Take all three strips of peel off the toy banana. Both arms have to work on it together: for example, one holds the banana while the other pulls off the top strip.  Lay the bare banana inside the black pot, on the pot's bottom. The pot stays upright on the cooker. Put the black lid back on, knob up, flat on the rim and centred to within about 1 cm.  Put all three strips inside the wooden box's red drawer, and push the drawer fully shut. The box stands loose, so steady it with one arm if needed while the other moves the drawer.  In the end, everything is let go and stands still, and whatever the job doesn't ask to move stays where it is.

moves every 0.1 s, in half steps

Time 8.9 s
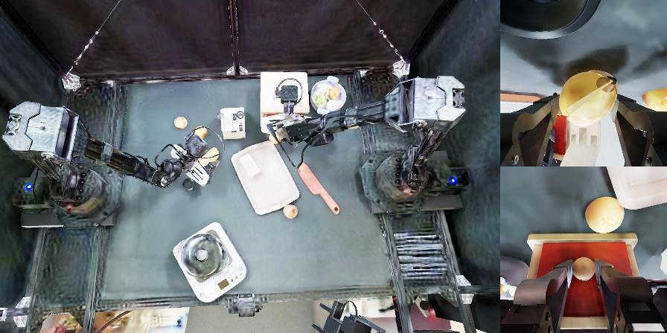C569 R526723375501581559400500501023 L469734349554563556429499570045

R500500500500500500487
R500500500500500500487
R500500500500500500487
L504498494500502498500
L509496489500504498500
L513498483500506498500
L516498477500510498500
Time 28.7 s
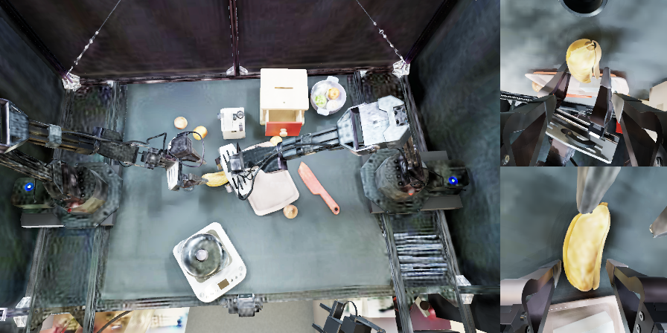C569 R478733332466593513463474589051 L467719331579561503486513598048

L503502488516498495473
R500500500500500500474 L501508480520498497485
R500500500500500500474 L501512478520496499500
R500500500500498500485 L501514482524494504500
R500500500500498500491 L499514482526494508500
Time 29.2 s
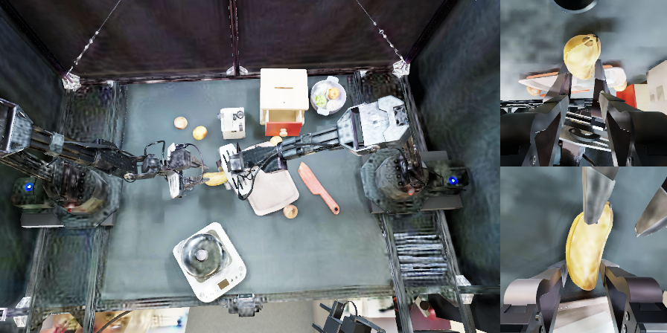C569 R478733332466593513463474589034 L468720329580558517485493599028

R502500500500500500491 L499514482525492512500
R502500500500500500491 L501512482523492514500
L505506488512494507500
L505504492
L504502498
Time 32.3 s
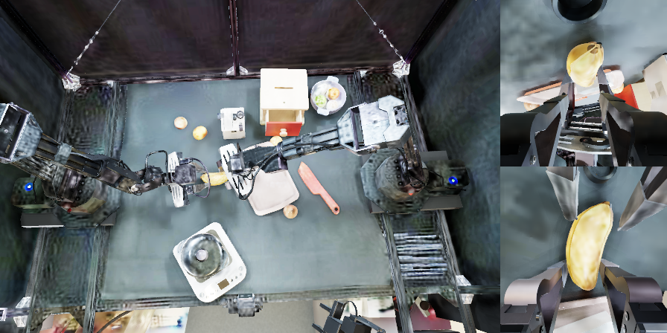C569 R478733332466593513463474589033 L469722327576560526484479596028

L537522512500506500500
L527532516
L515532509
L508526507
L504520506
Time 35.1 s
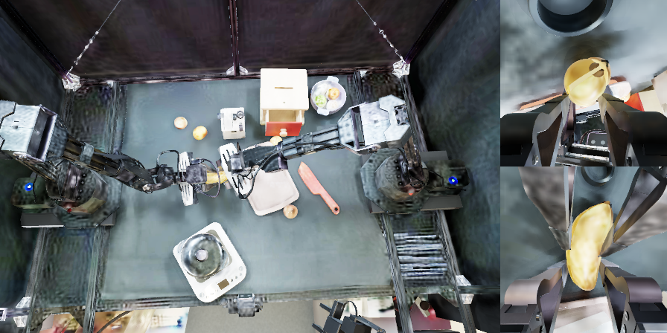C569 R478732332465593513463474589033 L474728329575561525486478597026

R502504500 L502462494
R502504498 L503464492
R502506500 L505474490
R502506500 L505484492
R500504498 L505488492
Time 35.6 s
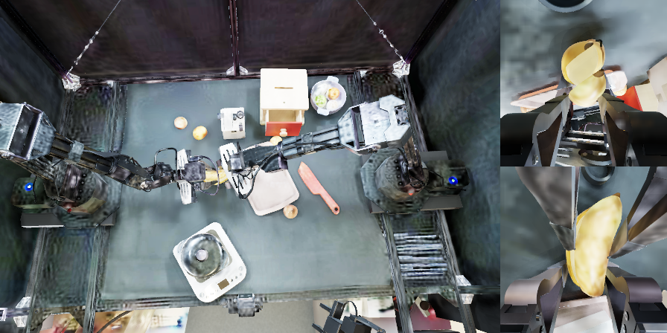C569 R478732332465593513463474589033 L473724329575561525485479597026

R500504498 L505490492
R502506500 L504490494
R502506498 L504490494
R502506500 L504490494
R502506500 L504492494
R502506498 L504492494
R500504500 L504490494
R500504500 L504490494
R502506500 L504490494
R502506500 L504492494
R502506500 L504492494
R500504500 L504490494
R502506500 L504490494
L504492494
L504492494
L504490494
R502504498 L504490494
L504492494
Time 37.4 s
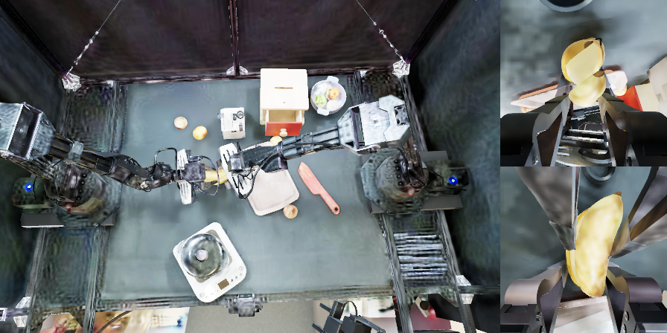C569 R478733332466593513463474589033 L473724329575561525485479597026

L504492494
L504490494
L504490494
L504492494
R500500500500500500514 L483490491
R500500500500500500512 L461488489
R500500500500500500508 L454490469499508492500
L461496453497510488500
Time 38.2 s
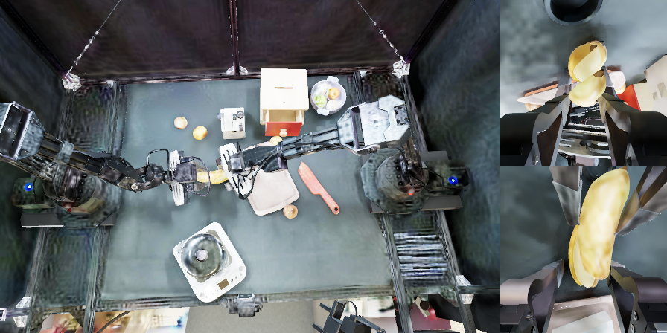C569 R478733332466593513463474589044 L468722327577559524485480597026

R504478494 L486496431493516482500
R509456489 L507498420489520479500
R522444475512470503500 L525510425487520481500
R532444466522440505500 L534522436485516485500
R539460458530418508500 L537532454489512489500
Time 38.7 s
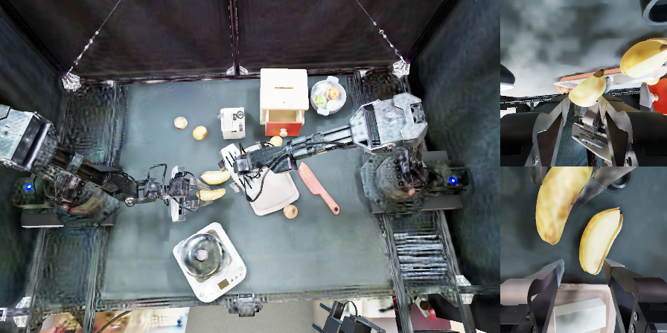C569 R483726328463592513443467575044 L472724313586549510493492599026

R541474463534410508500 L536534468490508493500
R538482464537406510500 L521534481494504496500
R536484466537406512500 L511534491
R530488470541408515500 L502520494
R520490473543408517500 L502506494
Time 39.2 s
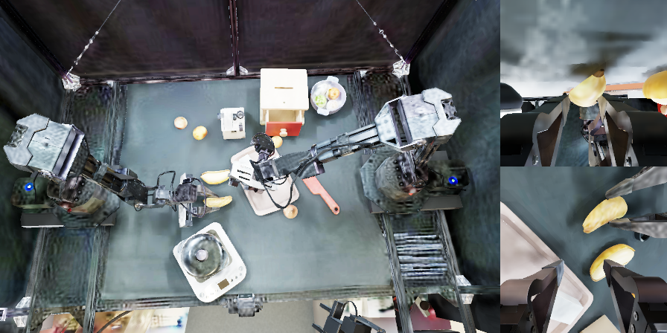C569 R491724321449586507414449505044 L475731310588548506495496600026

R508492476545408517500 L500500494
R499494478547410519500 L500498494
R493494482549414521500 L500498494
R491496483549414523500 L500498494
R491496483550414525500 L500498494
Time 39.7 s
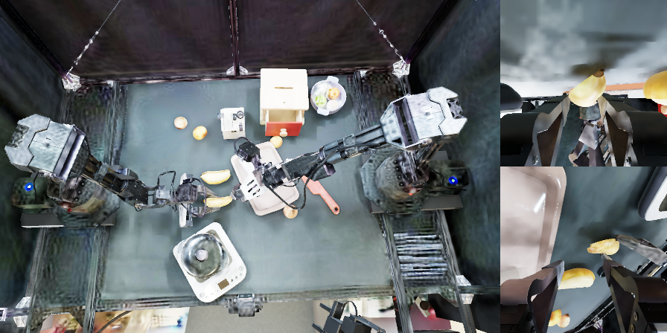C569 R490724316435576497446452431044 L476731310588547506495496600026

R489498485552416525500 L500498494
R491502489554420528500 L498498494
R493506490556422528500 L498498494
R485514487550432529500
R479522487546438527500
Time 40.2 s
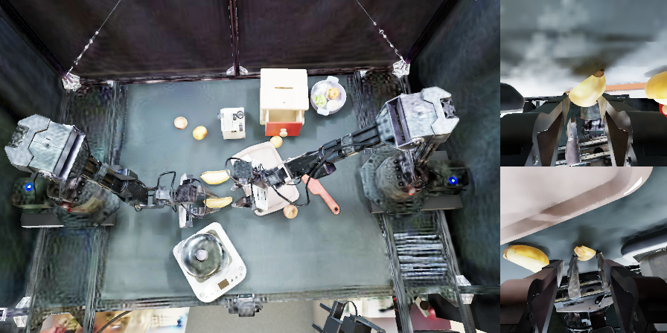C569 R487724312425565484511488401044 L476731310588547506496496600026

R469534490527464518500
R458540491509488509500
R458532495
R464520494
R478508495
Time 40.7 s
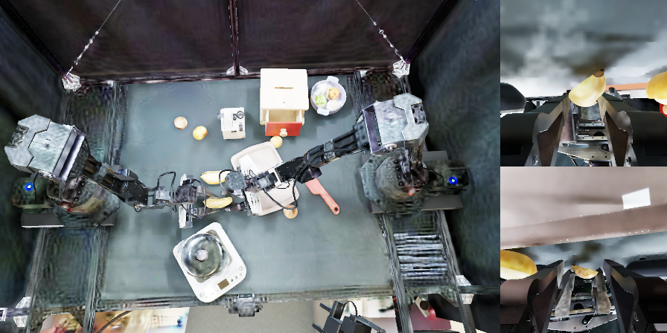C569 R481732312424563482522498402044 L476731309588547506496496600026

R488502493
R492496493496500502476
R492496495496500502476
R494496496498500502486
R494494500
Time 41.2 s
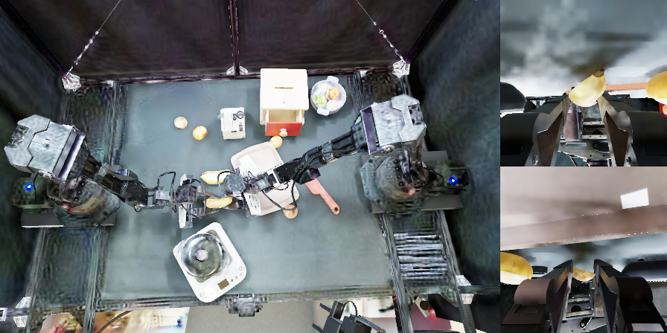C569 R480732311424563481523498403022 L476731309588547506496496600026

R494496500
R494496500
R494494500
R494494500
R494498500
R494496500
R496498500
R496496500
R496496500
R496496500
R496496500
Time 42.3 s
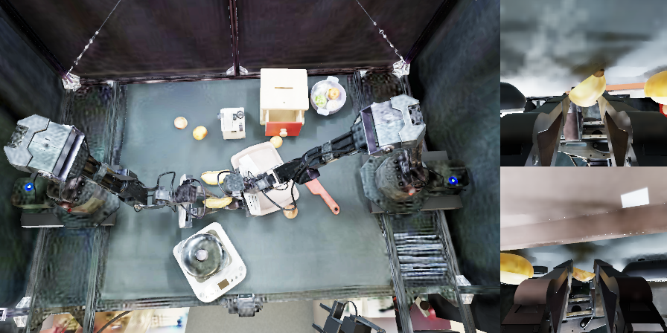C569 R480732311424563481522497403022 L475731309588547506496496600026

R496496500
R496496500
R496496500
R500498500
R502500500500500500500
R502500500500500500492
R502500500500498500492
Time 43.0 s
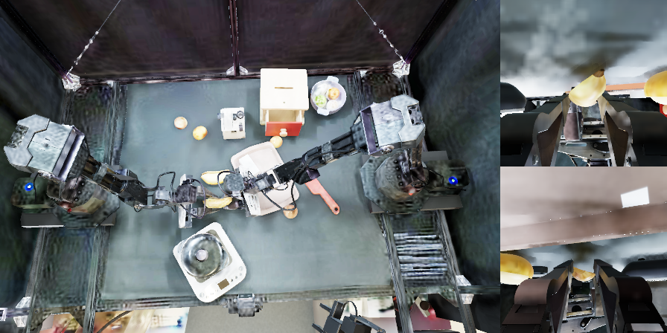C569 R480732310424562481522497403022 L475731309588547506496496600026

R502500500500498500493
hold
hold
hold
hold
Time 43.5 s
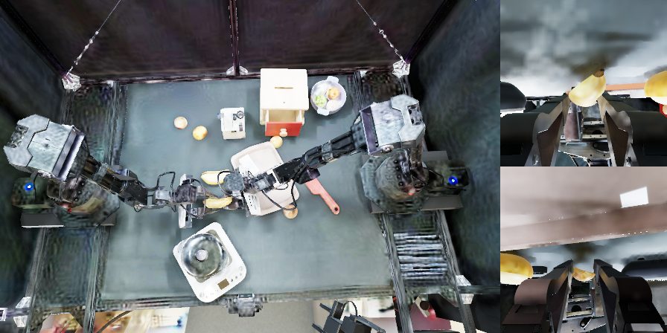C569 R480732310424562480523497403022 L475731309588547506496496600026

L500500502500500500514
L502500502500500500514
L502500500500500500510
L498504500
hold
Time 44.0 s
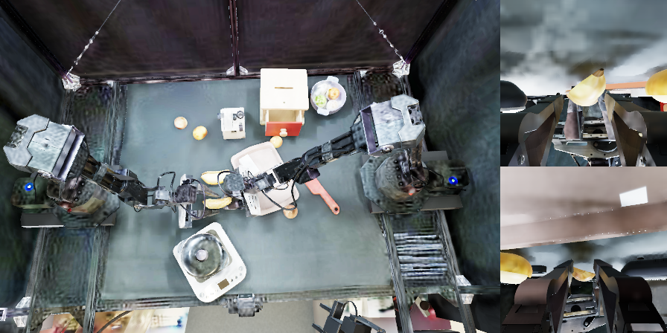C569 R480732310424562480523497403022 L476731309588547505496496600039

hold
L498504502
L498504502
L498504502
L484488501
L468470500
R504488502 L449460511493498514500
R508474501 L437462520486498527500
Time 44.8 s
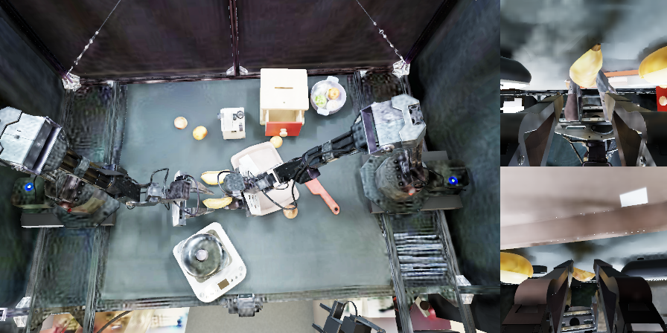C569 R480731310424562480523497403022 L471724309587549504496499600039

R512464503 L435472538485496539500
R512460503 L436482552487494545500
R510476503 L436488554493494554500
R506490500 L442482552500496556500
R504498500 L451482543505498550500
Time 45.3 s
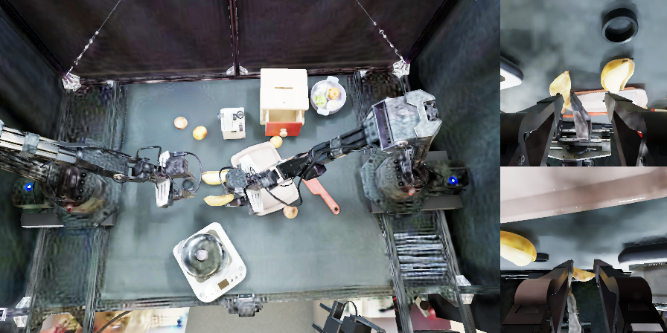C569 R482726311424562480523497403022 L458718319565576502492504600039

L461484540509498545500
L478490525506498528500
L493496514503498514500
L500500506
L502502504
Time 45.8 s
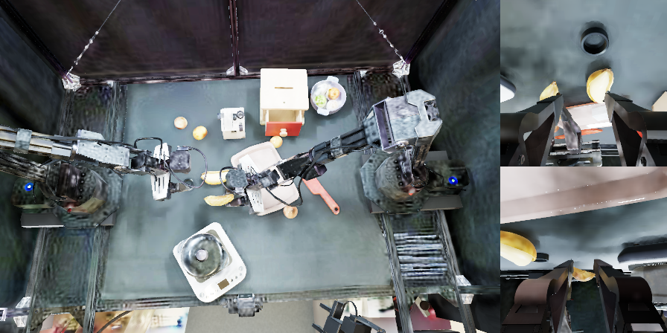C569 R482726311424562480523497403022 L454716322553585505492499600039

L504500504
L504500504
L504500502
L504500502
L504500502
L504500502
L504500502
hold
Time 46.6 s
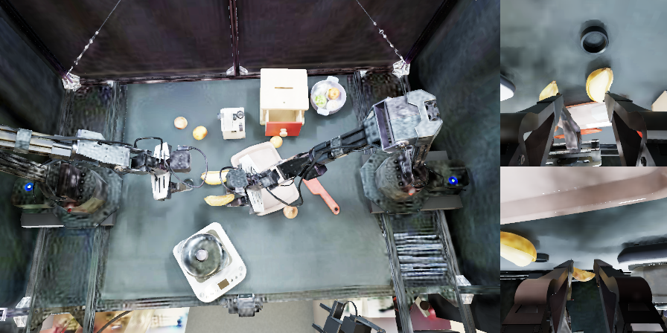C569 R482726311424562480523497403022 L455716322553585505492499600039

L500504502
L500504502
L502504502
L502504502
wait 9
R509474513500510498490
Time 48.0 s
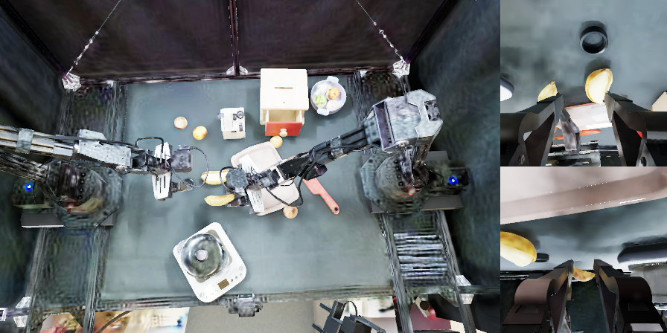C569 R482725311424563481522497402022 L455716323552585505491499600039

R519448523500518498490
R533404542496532498504
R549378553492540497500
R562370566486552493490 L512504505495498516494
R569378579481560489490 L525510514492496530494
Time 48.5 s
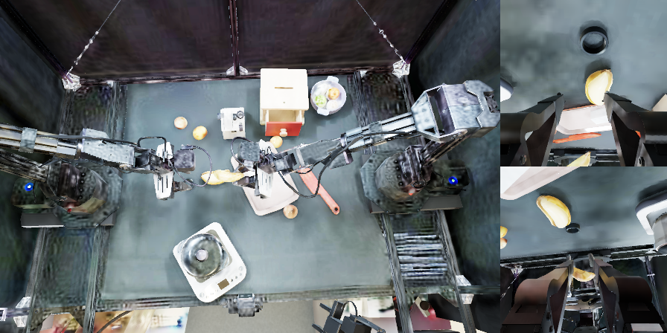C569 R491701322423563500492490401021 L456717323547588504490500600036

R580408593473572476504 L545516521483498545500
R587430604466582468500 L558518526476498555500
R585456604463586459500 L562518526466500556500
R584474600459586455490 L563518524460504556500
R582490596457586453504 L557520520457506543500
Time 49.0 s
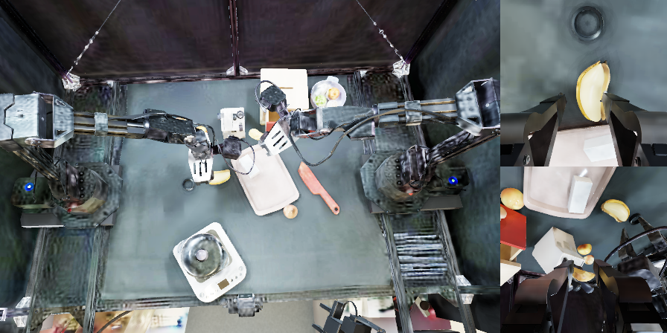C569 R511689344451585521430477432021 L469723329508598484488517598034

R580496593457586451500 L551522517460508533500
R576502589455584449500 L534524506473506518500
R575506587453584447500 L516524499488504507500
R562512570459568455500 L509510493
R547516555466552464500 L504498494
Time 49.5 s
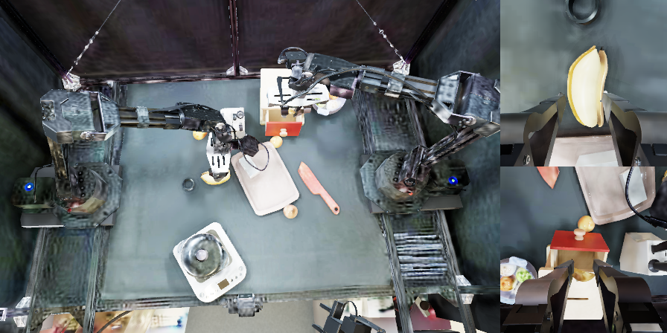C569 R527689363494600507400494493021 L473729331494595470486529595034

R522514530479528479500 L504490494
R507508514491510489500 L504490494
R496506504 L504490494
R496504502 L504490494
R496506502 L504490494
R496506504 L504490494
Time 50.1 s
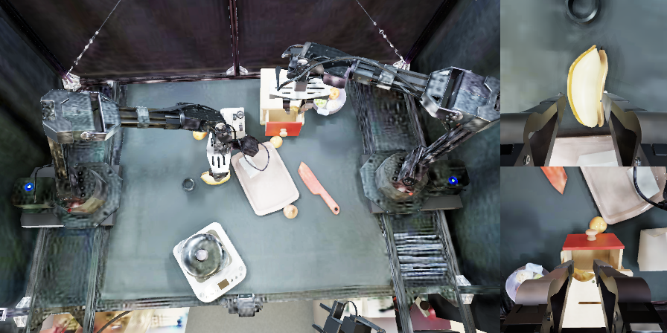C569 R530690365500600500400500502021 L473729331495595470487530595034

R496504504 L504490496
R496506504 L504492496
R496506504 L502492496
R496506504 L502492496
R496506504 L502492498
R498504504 L502492498
R498502504 L502492498
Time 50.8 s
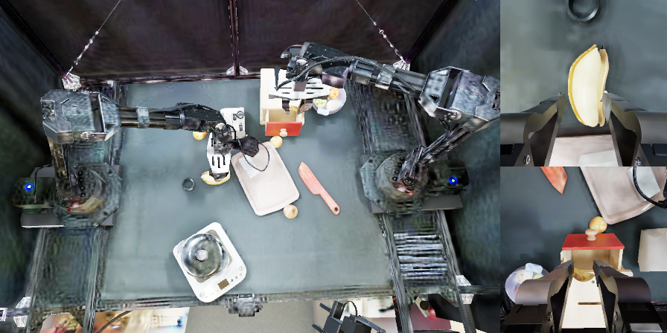C569 R529690365501600500400501502021 L474729331495595469487530595034

L502492498
L502492498
L502492498
L500494498
hold
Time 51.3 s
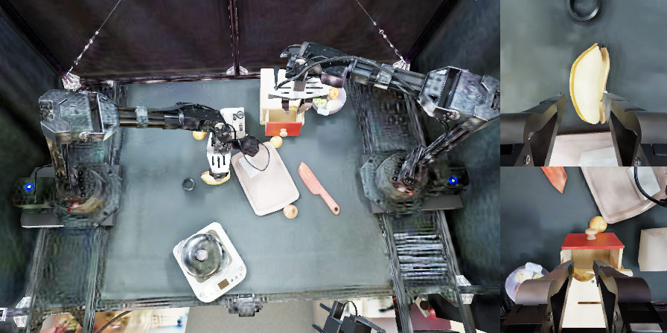C569 R529690365501600500400501502021 L474728331496595470488530595034

hold
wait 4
R500518504 L500510498
R497534510 L500518496
R501550510 L498526500
R505558508 L496530504
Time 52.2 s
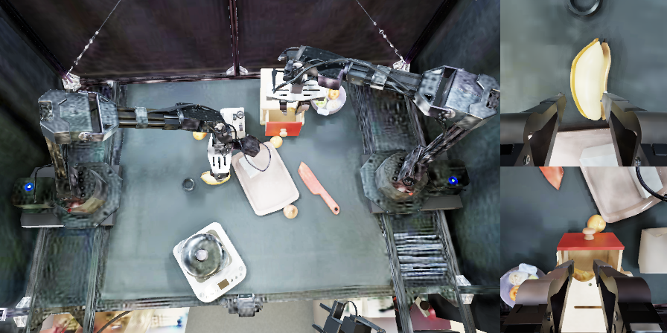C569 R528695367500600501400500501021 L475728330498595470489529595034

R505558508 L492536501
R505554508 L490536499
R507550512502502498500 L490530499498498506500
R509546517506502498500 L490522499
R509542521512502499500 L490520499
